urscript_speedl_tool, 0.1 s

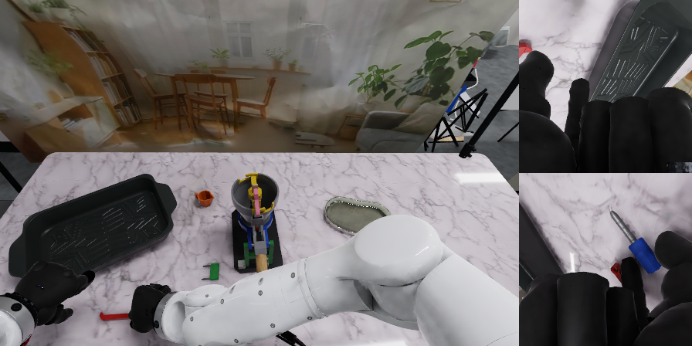R -222 694 201, 4 99 10, 93 0 -37, 27, tips -18 -130 186, -3 -169 195, -24 -135 99, -2 -129 88, 10 -129 84. L -384 604 199, 0 100 -2, -7 2 100, 26, tips -15 137 198, -2 167 188, -23 135 90, -9 132 79, 7 126 76. Camera 705, 0 73 68, 100 -1 0

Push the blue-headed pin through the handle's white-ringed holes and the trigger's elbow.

speedl(in_tool([-0.006, -0.004, 0.004, 0.00, 0.00, 0.00]), a=5) # right
rq_move(198) # right
set_thumb([0.000, 0.000, 0.000]) # right
set_index([0.000, 0.000, 0.000]) # right
set_middle([0.000, 0.000, 0.000]) # right
set_ring([0.000, 0.000, 0.000]) # right
set_little([0.000, 0.000, 0.000]) # right
speedl(in_tool([0.000, 0.000, 0.000, 0.00, 0.00, 0.00]), a=5) # left
rq_move(185) # left
set_thumb([0.000, 0.000, 0.000]) # left
set_index([0.000, 0.000, 0.000]) # left
set_middle([0.000, 0.000, 0.000]) # left
set_ring([0.000, 0.000, 0.000]) # left
set_little([0.000, 0.000, 0.000]) # left
